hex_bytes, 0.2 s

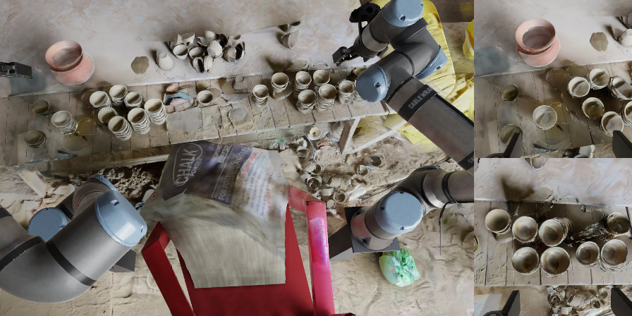R 365 781 720, -3 93 36, 99 -3 16, 87. L -611 686 582, -3 86 50, 100 3 2, 88. Camera 1119, 0 90 43, 100 0 0

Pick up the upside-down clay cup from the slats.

9146019B082776A76F010800800800800800800000
